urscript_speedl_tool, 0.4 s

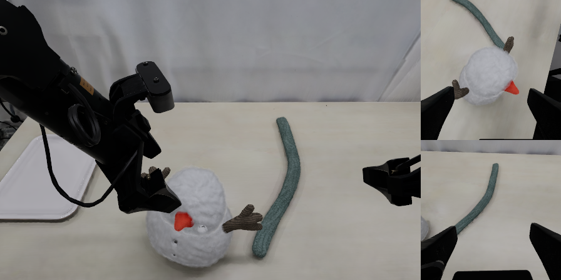R 281 268 247, -13 68 72, 99 0 17, 93. L -61 270 236, 48 86 17, 37 -2 -93, 97. Camera 494, 2 66 75, 100 -3 0

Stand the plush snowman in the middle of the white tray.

speedl(in_tool([0.000, 0.000, 0.000, 0.00, 0.00, 0.00]), a=5) # right
rq_move(20) # right
speedl(in_tool([0.001, 0.003, 0.047, 0.00, -0.01, 0.00]), a=5) # left
rq_move(6) # left
